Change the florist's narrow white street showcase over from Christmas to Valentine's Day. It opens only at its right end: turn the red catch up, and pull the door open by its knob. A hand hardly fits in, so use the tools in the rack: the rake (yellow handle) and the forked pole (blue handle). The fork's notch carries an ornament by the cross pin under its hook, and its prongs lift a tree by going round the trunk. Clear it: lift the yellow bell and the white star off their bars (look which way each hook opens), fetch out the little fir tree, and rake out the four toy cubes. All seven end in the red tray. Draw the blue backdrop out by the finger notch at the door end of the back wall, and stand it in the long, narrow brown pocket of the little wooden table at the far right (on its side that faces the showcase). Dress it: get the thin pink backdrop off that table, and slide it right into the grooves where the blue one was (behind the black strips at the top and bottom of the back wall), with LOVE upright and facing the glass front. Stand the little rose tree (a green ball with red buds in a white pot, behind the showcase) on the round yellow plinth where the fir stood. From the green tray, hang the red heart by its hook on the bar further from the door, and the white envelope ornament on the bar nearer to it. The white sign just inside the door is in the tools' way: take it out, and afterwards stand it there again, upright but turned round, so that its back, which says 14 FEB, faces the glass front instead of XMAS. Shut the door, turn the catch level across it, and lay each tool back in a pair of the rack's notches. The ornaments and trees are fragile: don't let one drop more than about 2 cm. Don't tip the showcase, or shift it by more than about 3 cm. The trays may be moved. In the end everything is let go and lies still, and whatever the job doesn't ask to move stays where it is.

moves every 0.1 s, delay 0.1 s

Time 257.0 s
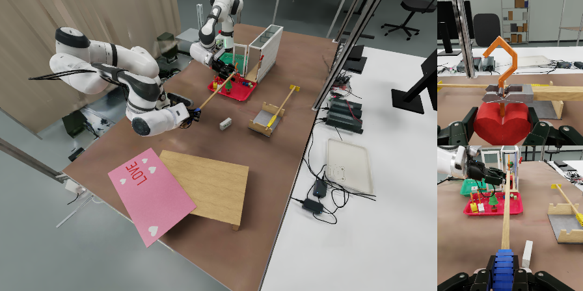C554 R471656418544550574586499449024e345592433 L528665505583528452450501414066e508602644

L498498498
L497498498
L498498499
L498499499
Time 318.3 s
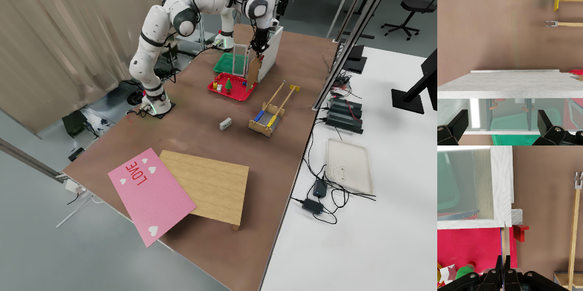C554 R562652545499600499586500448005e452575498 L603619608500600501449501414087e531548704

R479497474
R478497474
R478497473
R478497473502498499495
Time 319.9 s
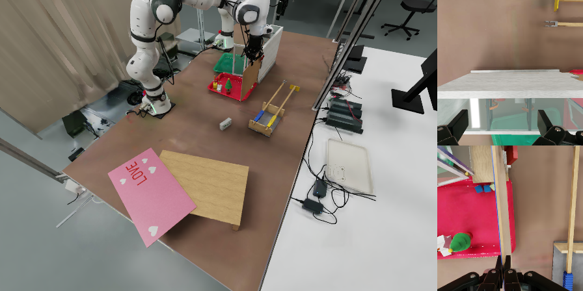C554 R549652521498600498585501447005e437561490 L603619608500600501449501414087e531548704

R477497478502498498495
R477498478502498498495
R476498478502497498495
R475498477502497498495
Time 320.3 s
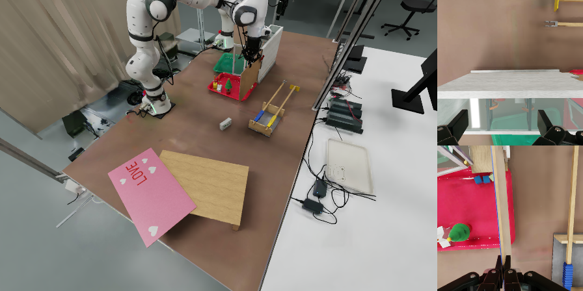C554 R546652515498600498585501447005e432558489 L603619608500600501449501414087e531548704

R475498476502498498495
R474498476502498498495
R474499475502498498495
R474499476502498498495
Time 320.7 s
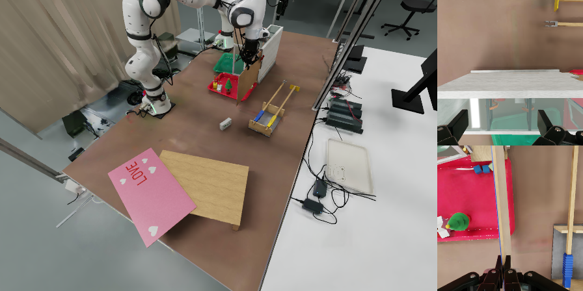C554 R541652507498600498585501447005e427555488 L603619608500600501449501414087e531548704

R474499476502498498495
R474499476502498497495
R471497470501498497495
R468494465501498497495
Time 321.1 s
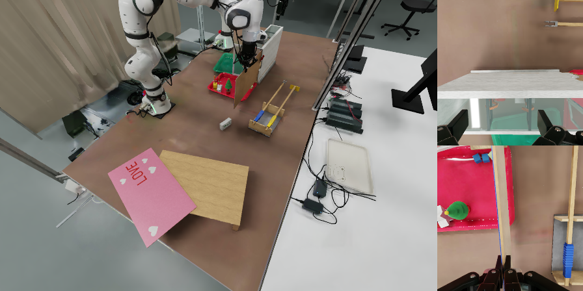C554 R537652501498600499585501447005e423553488 L603619608500600501449501414087e531548704

R460490453502502498495
R454486444503507499495
R447484435504514500495
R442483430505519502495
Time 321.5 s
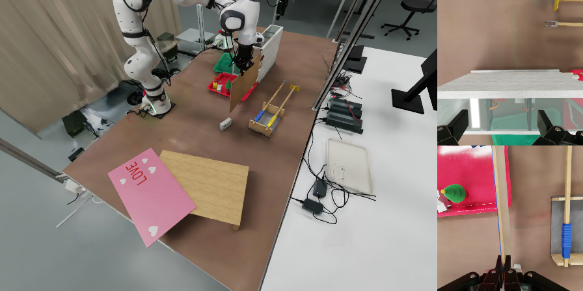C554 R530649486497600499582502443005e415551488 L603619608500600501449501414087e531548704

R439483428505521502495
R440485429505522501495
R441488431505522500495
R442490432505522500495
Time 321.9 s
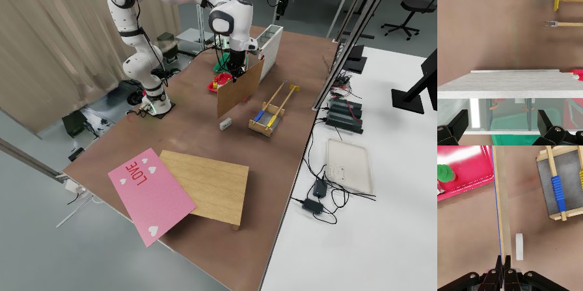C554 R515643458495600504564506423005e406548487 L603619608500600501449501414087e531548704

R443492433505522499495
R445493434504522499495
R446495434504522499495
R447496435504523499495
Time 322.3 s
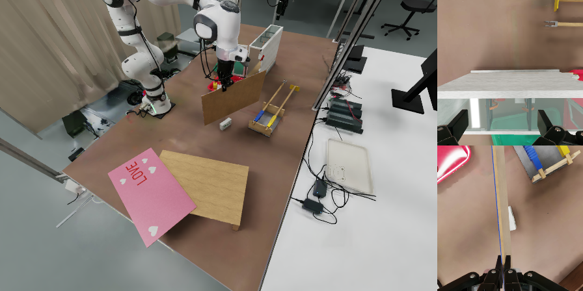C554 R503640437495600507546508412005e401548486 L603619608500600501449501414087e531548704

R448498435503523499495
R450499435502524499495
R452499435502524500495
R454499433501524500495
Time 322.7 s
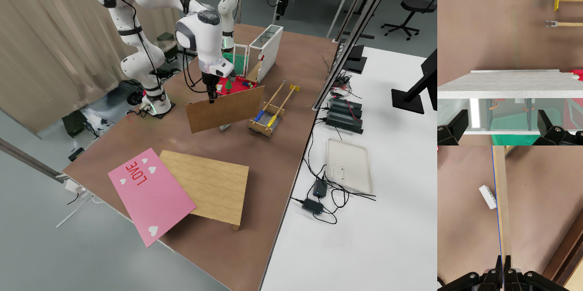C554 R486639411498600509521509403005e399548483 L603619608500600501449501414087e531548704

R455501430501524500495
R455503428500524501495
R459504433500522501495
R464505439500520501495
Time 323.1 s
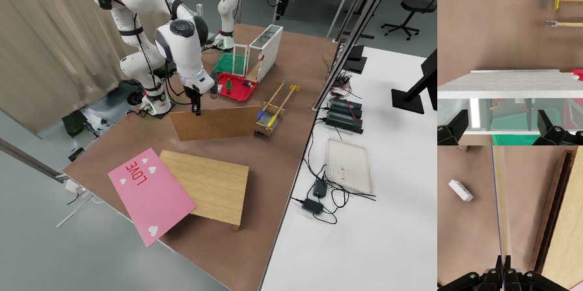C554 R472639389501600509497509400005e400548477 L603619608500600501449501414087e531548704

R473504452500516501495
R480503463500513501495
R487502474500509501495
R490502482500507500495
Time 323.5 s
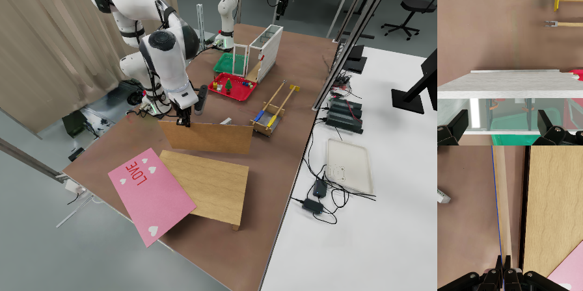C554 R465640375501600508483508402005e402550471 L603619608500600501449501414087e531548704

R492501488501505500495
R493501491501504500495
R494501495
R496501498
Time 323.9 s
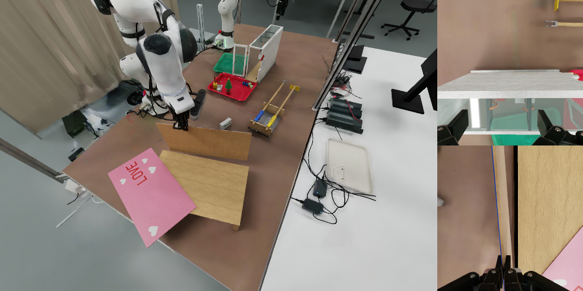C554 R464640372501600508479508403005e403550469 L603619608500600501449501414087e531548704

R497501500
R497501500
R497501501
R497501501
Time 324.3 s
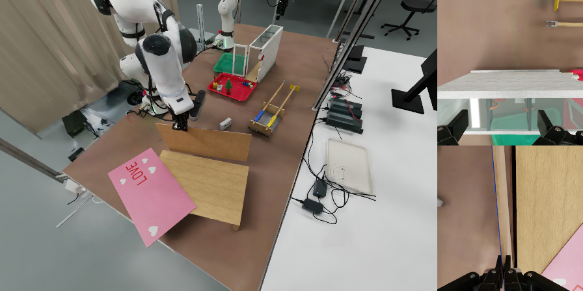C554 R463640372501600508478508403005e403550469 L603619608500600501449501414087e531548704

hold
hold
R502501502
R503501502
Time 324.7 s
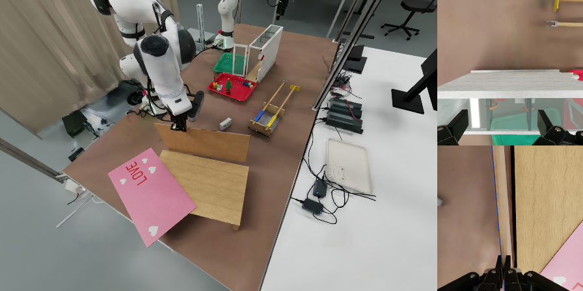C554 R462640371501600509478509403005e403551469 L603619608500600501449501414087e531548704

R502501501
hold
hold
hold
hold
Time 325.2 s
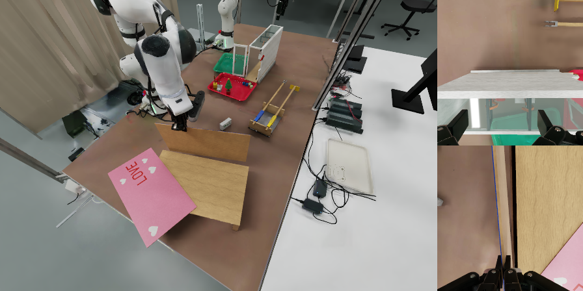C554 R463640372501600509478509403005e403551469 L603619608500600501449501414087e531548704

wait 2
R498500494500501501495
R497501487500502501495
R495502482500503501495
R495503478501504502495
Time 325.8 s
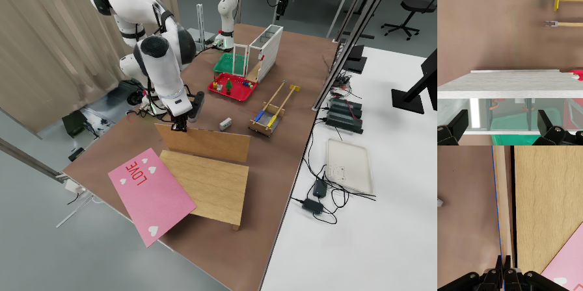C554 R462640371502600509477509403005e403551468 L603619608500600501449501414087e531548704

R496509483501503502495
R498514488
R500517494
R501519496
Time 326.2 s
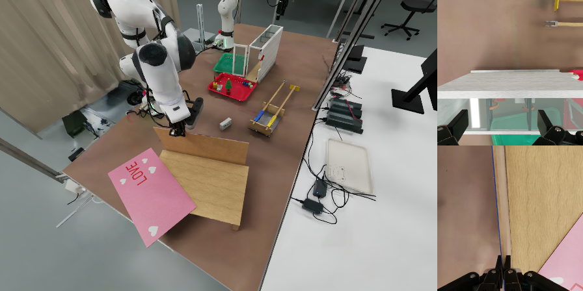C554 R461644367500599511474510404005e405552464 L603619608500600501449501414087e531548704

R501520497
R502523498
R502527501
R502530503
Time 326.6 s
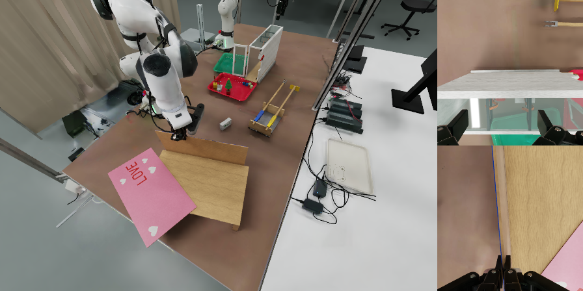C554 R461650367500599511474511404005e406553462 L603619608500600501449501414087e531548704

R503529504
R503528505
R504523504
R503519503
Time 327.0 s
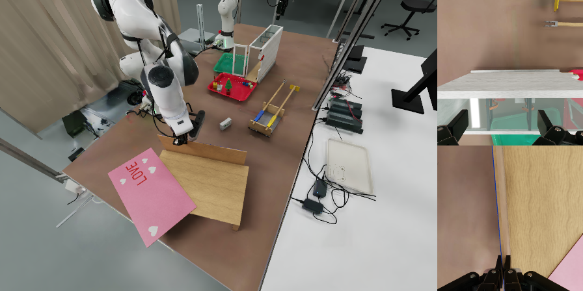C554 R461658368500599512474511404005e407554461 L603619608500600501449501414087e531548704

R503514502
R503511502
R504507501
R504505501
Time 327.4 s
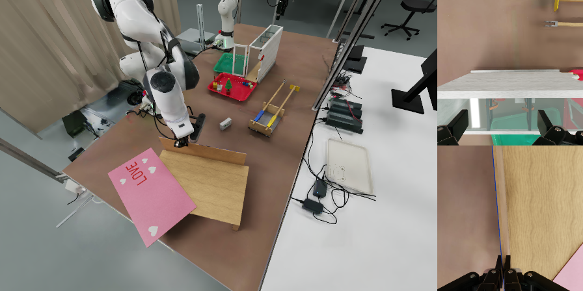C554 R461661368500599511474511404005e407554461 L603619608500600501449501414087e531548704

R503504501
R503503501
R503503501
R503502501
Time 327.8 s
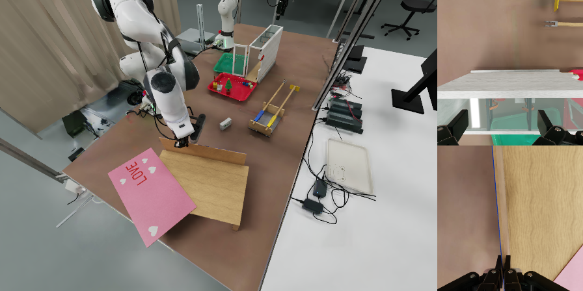C554 R461662368500599511474511404005e407554461 L603619608500600501449501414087e531548704

hold
hold
R498499500
R498498500
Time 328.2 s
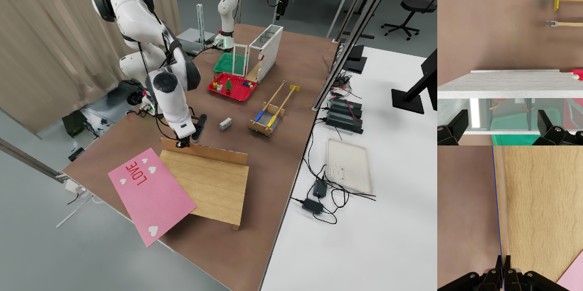C554 R462663368500600510474510404005e408554461 L603619608500600501449501414087e531548704

R498498500
R498498500
R498498501
R499498501
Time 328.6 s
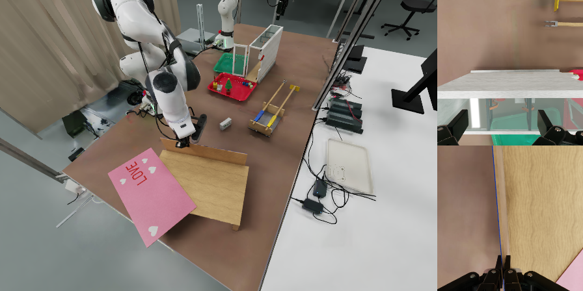C554 R462663368500600510474510404005e408554461 L603619608500600501449501414087e531548704

R499498501
hold
hold
hold
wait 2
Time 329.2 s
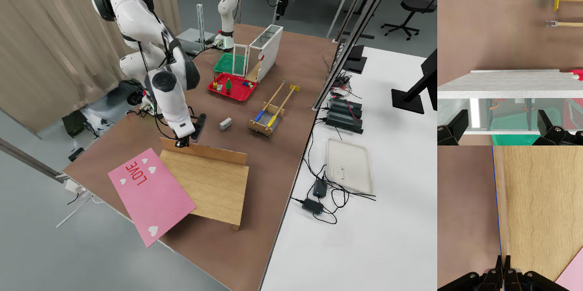C554 R462662368500600510474509404005e407554461 L603619608500600501449501414087e531548704

hold
R500501500500500500523
R500501500500500500523
R500500500500500500522
R500500500500500500513
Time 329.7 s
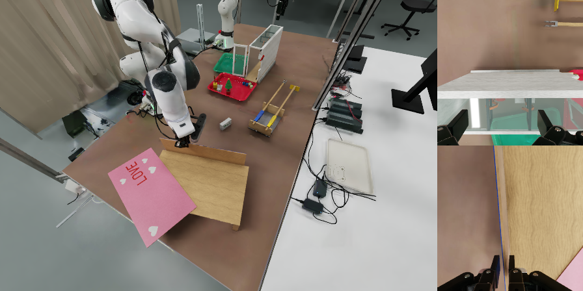C554 R462662368500600510474509404019e407554462 L603619608500600501449501414087e531548704

hold
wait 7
R500487500
R500473500
R491462493502503497500
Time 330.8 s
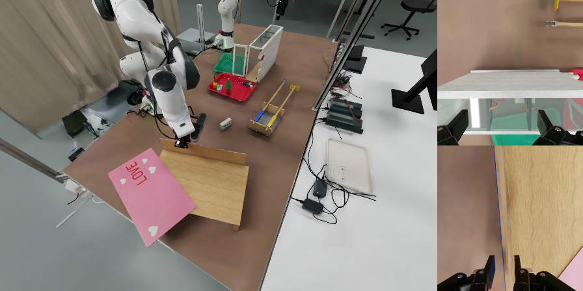C554 R462661368501600509474509404028e407553462 L603619608500600501449501414087e531548704

R481455487504506495500
R459466472509512488500
R441481459513517483500
R428496449515519479500
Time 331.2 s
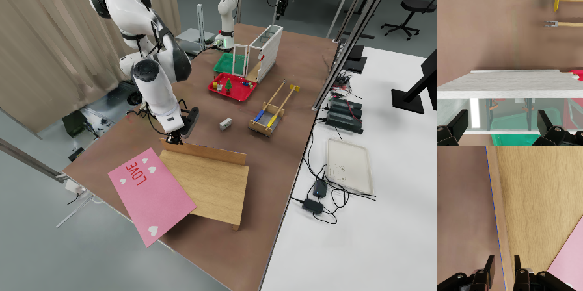C554 R454649364511598514464517408028e403553461 L603619608500600501449501414087e531548704

R424507442515520477500
R427514440515519477500
R432518439514519476500
R434521439514519476505
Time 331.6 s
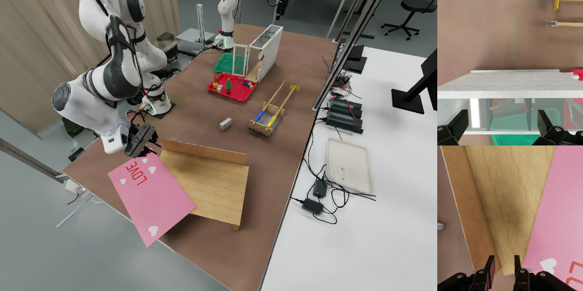C554 R429650349539590521449540424028e397558450 L603619608500600501449501414087e531548704

R434523438513519475505
R432525439513519474505
R430527439512519472500
R428532442513520470500
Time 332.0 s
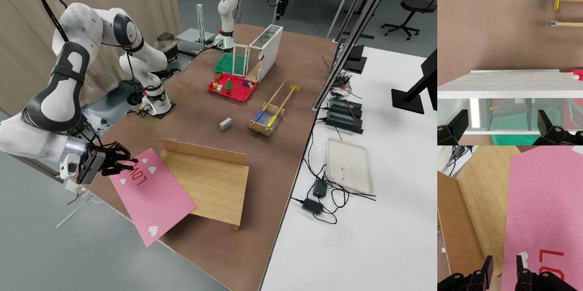C554 R408655333565573519445563444033e387572433 L603619608500600501449501414087e531548704

R428537444514521468500
R438546453517521465500
R447552462518521463500
R467552476517516466500
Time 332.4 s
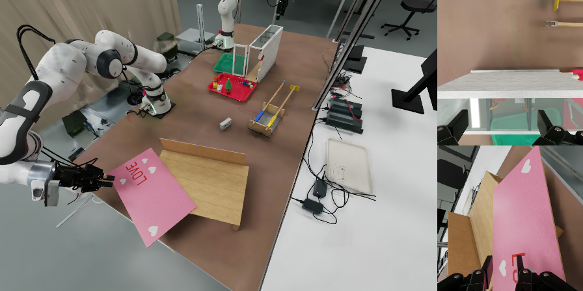C554 R388666320589545507459586469033e370595420 L603619608500600501449501414087e531548704

R482548488515511470500
R495535496512506476500
R503524499509503481500
R504513500506502486500
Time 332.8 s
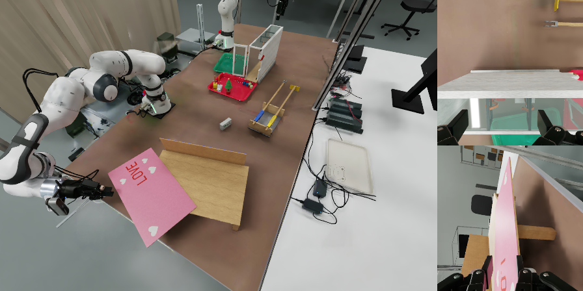C554 R384681318597522501478596485033e359615416 L603619608500600501449501414087e531548704

R503507501505501489500
R500502502504501491500
R498501502503500492500
R496499502501500493500
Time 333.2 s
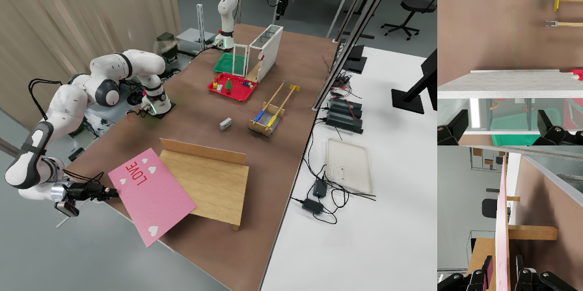C554 R387685319599514500486599492033e358621416 L603619608500600501449501414087e531548704

R494498502501500494500
R494498501500500495500
R494497501500500496500
R494497500500500496500
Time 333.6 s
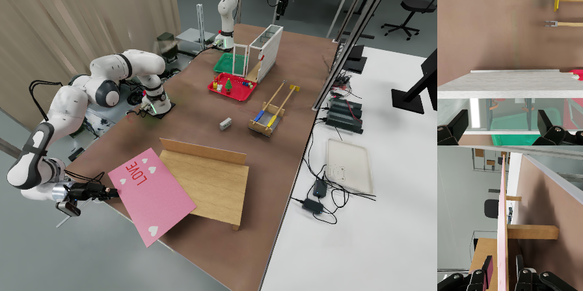C554 R387685319599513500487599492033e358622416 L603619608500600501449501414087e531548704

R495497500500500496500
R495498500500500496500
R496499500
R498500500
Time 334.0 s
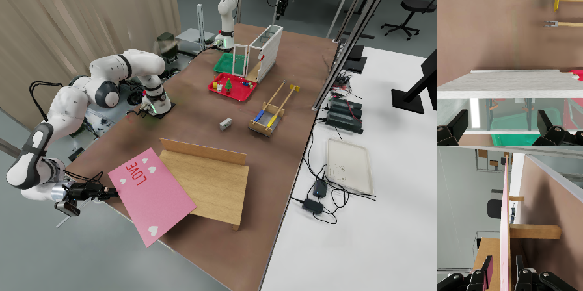C554 R385684319600509500491599492033e357624416 L603619608500600501449501414087e531548704

hold
hold
R502499499
hold
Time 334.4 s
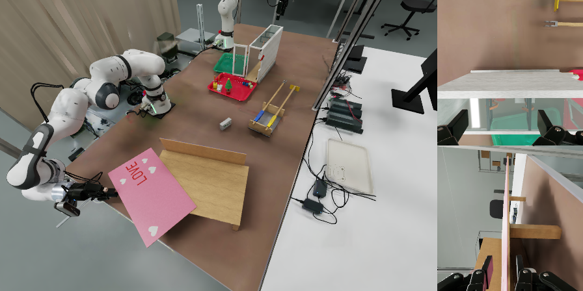C554 R385684319600508500492599492033e356626416 L603619608500600501449501414087e531548704

hold
R501501501
R501501501
R501501501
R501501501
R512502501
R522503501
R530504500
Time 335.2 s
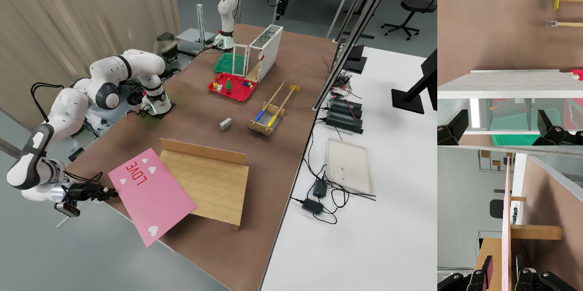C554 R387684319600508501492599493033e357626416 L603619608500600501449501414087e531548704

R534503499
R525501498498502502500
R514498499498502502500
R504496500497503502500
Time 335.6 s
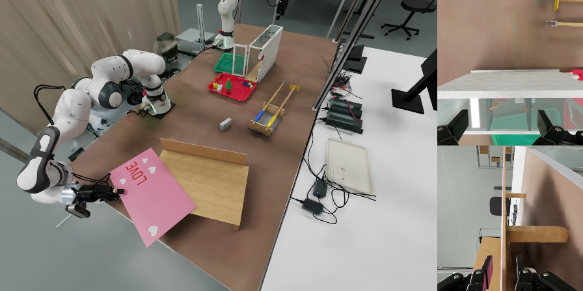C554 R395686319600508503492600494033e360624415 L603619608500600501449501414087e531548704

R498496500497503501500
R497498500497503501500
R497499500497503501500
R498499501498502501466
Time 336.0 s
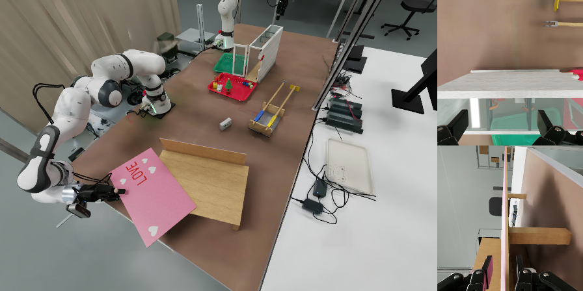C554 R396685318600509502491599493033e361621414 L603619608500600501449501414087e531548704

R499500502500502500466
R500501503500501500469
R501503503501500500479
R501502502501500500488
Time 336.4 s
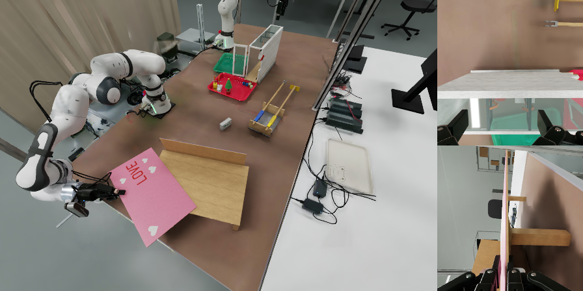C554 R395685319600509500491599492007e361618415 L603619608500600501449501414087e531548704

R501502501500500500493
R501503500500499500493
R501503500500499500494
R501503500
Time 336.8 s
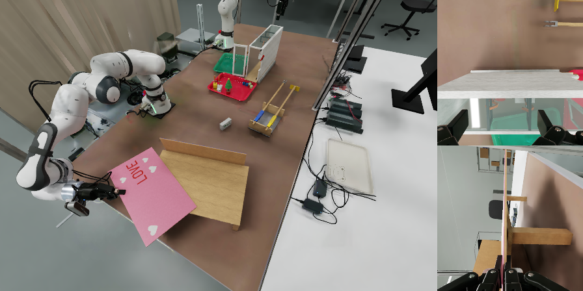C554 R396684319600509500491599492006e361617415 L603619608500600501449501414087e531548704

R501503500
R501503500
R500504500
R500497500
R500490500
R500481500
R499472500
R500457500
R501446500
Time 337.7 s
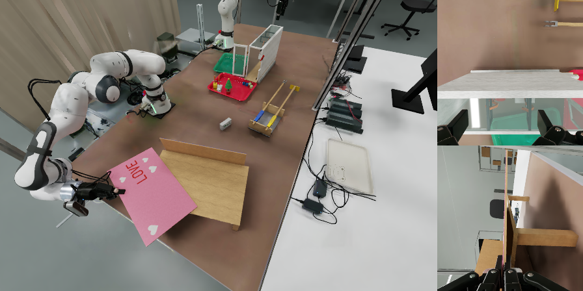C554 R396680318600509500491599490005e361615415 L603619608500600501449501414087e531548704

R514430501504498495495
R528417503506496489495
R542412511505493485495
R550413517503491483495
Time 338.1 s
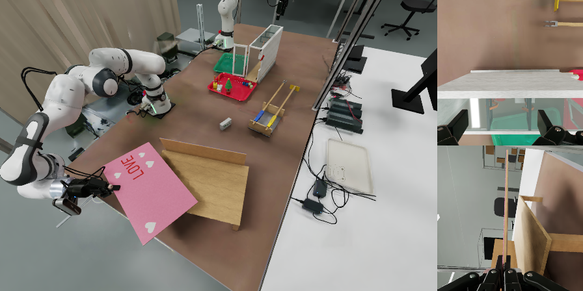C554 R400665318600505503495599490005e362609416 L603619608500600501449501414087e531548704

R556421529499489484495
R559428538496487486495
R562440549492486489495
R562448558488485491495
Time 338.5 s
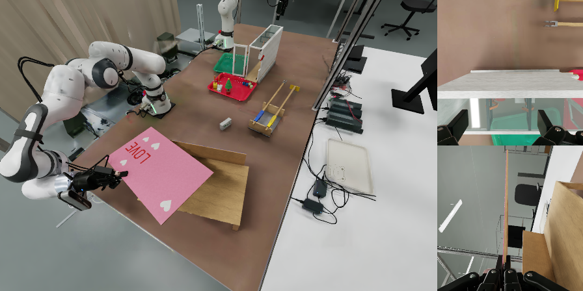C554 R416645324598491516511599487005e367600417 L603619608500600501449501414087e531548704

R561460568484484493495
R560469575481483495495
R557477580479483496495
R555481582479483496495
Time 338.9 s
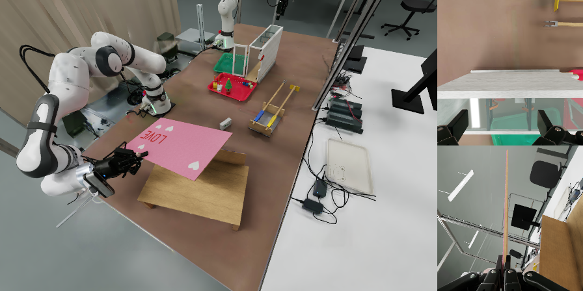C554 R435636341593489535521594473005e374590420 L603619608500600501449501414087e531548704

R552484585478483497495
R550486586478484497495
R549488586477484497495
R549491585477485498495
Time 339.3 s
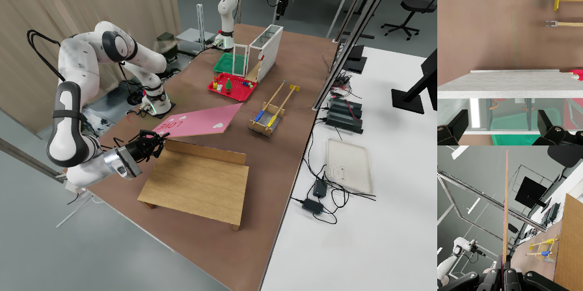C554 R452634364584494554533585458005e382579426 L603619608500600501449501414087e531548704

R550495584476486499495
R550497584476486499495
R549499584475486499495
R547501584475487500495
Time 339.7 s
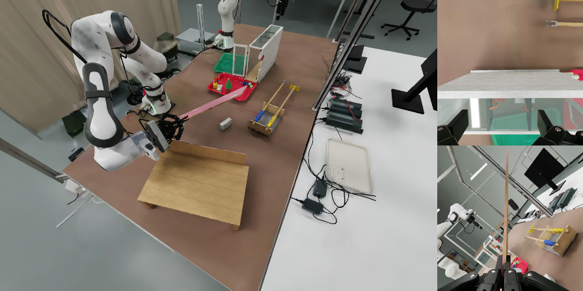C554 R467634387573505568544572447005e391568435 L603619608500600501449501414087e531548704

R546503584474487500495
R544504584474487500495
R543505583474487500495
R542507582473487500495
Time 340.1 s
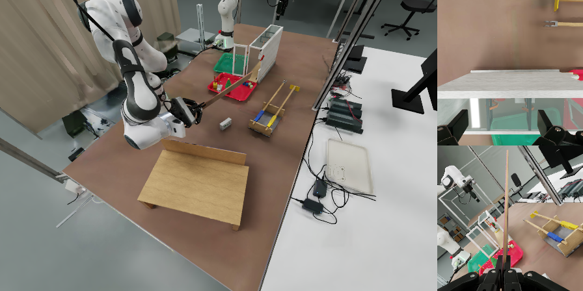C554 R485636413561523576557555438005e399558451 L603619608500600501449501414087e531548704

R542507581473487500495
R541507581473486499495
R540507580473486499495
R540507578473487498495
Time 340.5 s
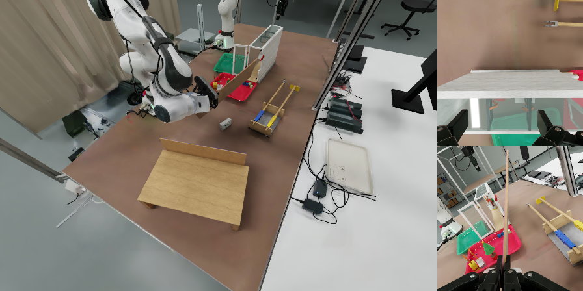C554 R500639437549541577568538437005e403552466 L603619608500600501449501414087e531548704

R540508576473487497495
R541508575474488496495
R542508574475488495495
R542508574475488495495
